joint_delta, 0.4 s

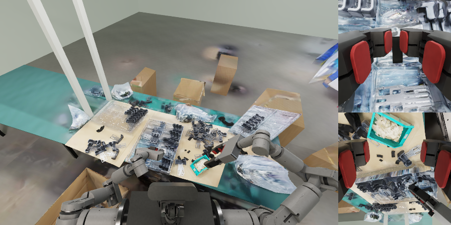R joints 25 36 9 -110 -68 -90 7, 418 -305 238, 22 31 -93, -81 58 0, 106. L joints -116 -101 153 -113 7 105 -49, 553 78 91, 57 -25 -78, -33 -94 7, 26. Camera -116 28 1238, 70 -2 -71, 0 -100 3

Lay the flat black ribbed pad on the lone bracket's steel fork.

R499498501497500504498499 L500500500500500500500515
